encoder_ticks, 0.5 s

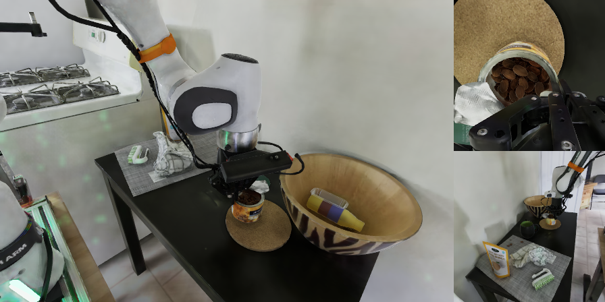R joints -33 7 13 -147 -2 156 -85, 432 -157 92, 2 -1 -100, -91 40 -2, 5. Camera 108 -441 503, 61 60 -53, 72 -69 4
1674,2126,2190,377,2021,3820,1081,5

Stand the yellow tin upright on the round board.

1684,2198,2173,439,2000,3814,1145,0
